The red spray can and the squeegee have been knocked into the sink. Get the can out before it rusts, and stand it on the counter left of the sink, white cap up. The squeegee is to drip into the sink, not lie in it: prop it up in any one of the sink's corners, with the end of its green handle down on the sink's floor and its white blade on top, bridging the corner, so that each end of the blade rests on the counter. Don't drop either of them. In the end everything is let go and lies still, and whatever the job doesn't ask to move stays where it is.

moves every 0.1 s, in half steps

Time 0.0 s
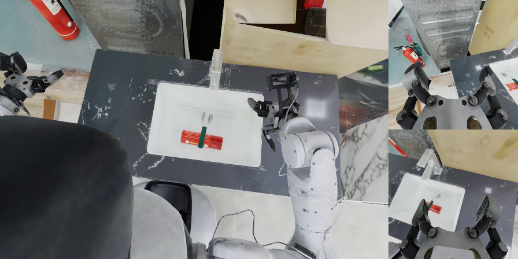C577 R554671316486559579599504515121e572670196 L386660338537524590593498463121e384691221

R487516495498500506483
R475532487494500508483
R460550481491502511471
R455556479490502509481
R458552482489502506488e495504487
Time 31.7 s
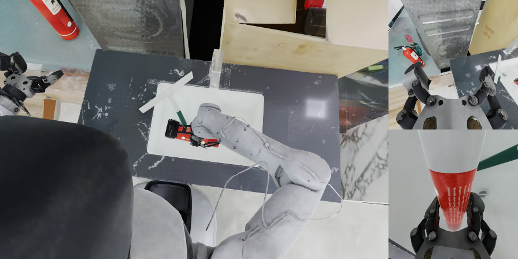C577 R494739298477597503519502598065e566651249 L386660338537524590593498463121e384691221

R448398521508498532490e525488478
R444404520508498532490e519496480
R439408520507500534490
R437414517507498535490
R438416519509498536490
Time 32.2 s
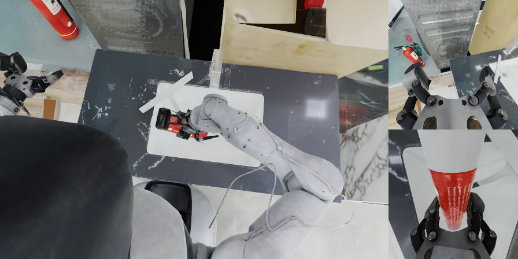C577 R480717302450586507517502599065e570649246 L386660338537524590593498463121e384691221

R437420521509498536490
R436422518507498535490
R432428517507498535490
R429430518506498537490
R427436519506498537490e481530505
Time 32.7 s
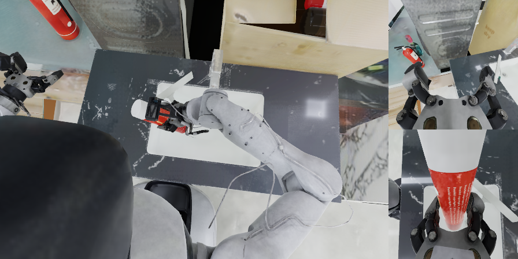C577 R465701305428568510515501599065e569649246 L386660338537524590593498463121e384691221

R428438522506498537490e476534505
R428446517505498535490
R432452517506498533490
R449464513505500524490
R449466513503500523490
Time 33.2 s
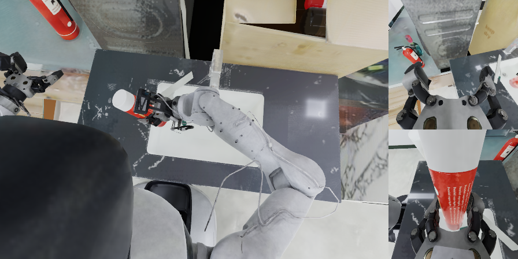C577 R450690309412546512513501599065e564657248 L386660338537524590593498463121e384691221

R439464515503500529490
R446468514502498525490
R445476512503498523490
R434474518504500528490e449540509
R441478512502500525490e452538506
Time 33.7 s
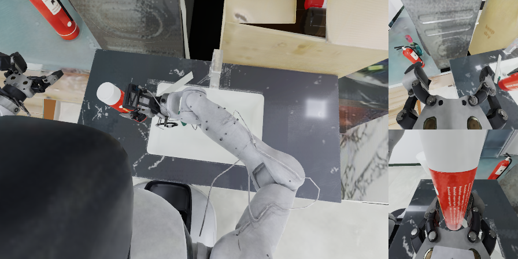C577 R434684313404524512512501599065e553664251 L386660338537524590593498463121e384691221

R443488513501500524490
R444494515502500525490
R445498512501500522490
R460506507501500518490
R470510505500500515490
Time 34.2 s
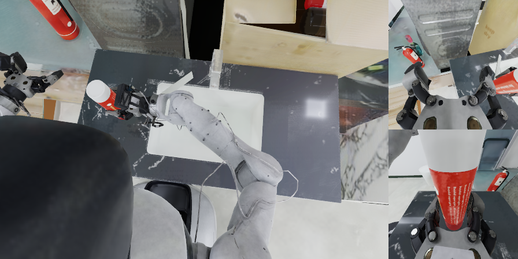C577 R424685315401508512512501599065e543671252 L386660338537524590593498463121e384691221

R477510503499500513490
R481506505500500511490
R485502505501500509490
R490502502501500507490
R494502500
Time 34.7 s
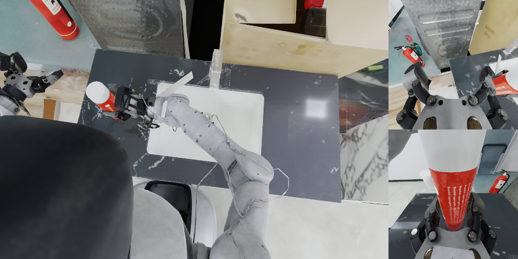C577 R420689316401501513513502599065e537673252 L386660338537524590593498463121e384691221

R496504500
R496502500
R497500501500500504490
R497496501
R497494501
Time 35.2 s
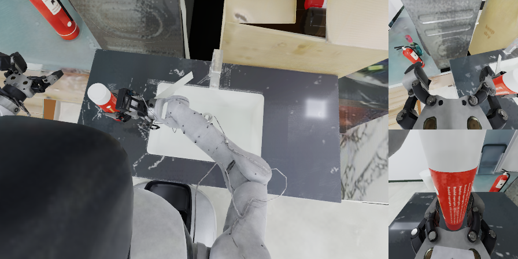C577 R420692316401500513513502599065e536674252 L386660338537524590593498463121e384691221

R497490501
R497488501
R497488501
R497490501
R497492501
R500494500
R500496500
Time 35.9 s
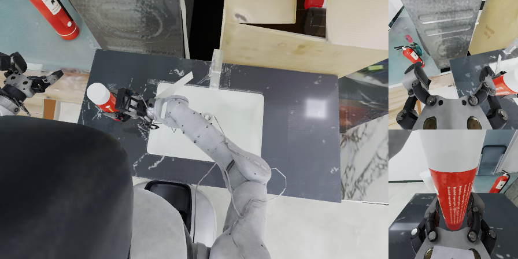C577 R419691316401499512512502599065e536674252 L386660338537524590593498463121e384691221

hold
hold
hold
R502506501
R502510501
R500514500
